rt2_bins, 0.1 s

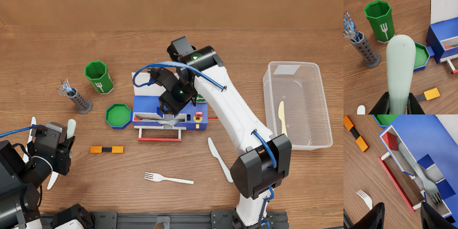R 330 -14 184, -10 41 -91, 76 -57 -33, 35. L 223 252 225, 76 -23 -61, -34 -94 -6, 17. Camera 53 -32 861, 35 1 -94, -1 -100 -1

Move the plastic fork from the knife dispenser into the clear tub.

0 128 129 125 121 123 141 161 126 137 126 128 139 138 228
